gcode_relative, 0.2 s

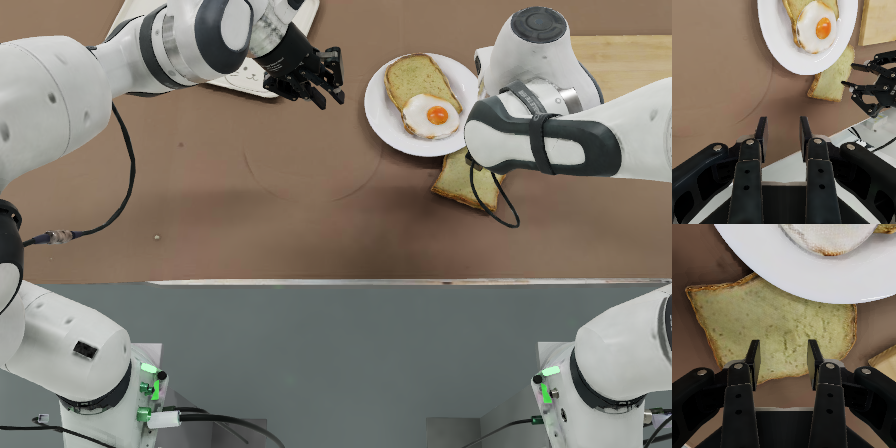R 357 -234 54, 1 1 -100, 81 -59 0, 40. L 382 31 192, -6 -52 -85, -5 -85 52, 31. Camera -211 16 1063, 40 1 -92, 0 -100 -1

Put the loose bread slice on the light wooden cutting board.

T1 G91 G1 X0.1 Y0.0 Z0.3 A0.0 B0.0 C0.0 S40.1
T2 G91 G1 X-6.3 Y-16.6 Z-9.3 A-0.8 B-0.2 C-0.2 S30.1
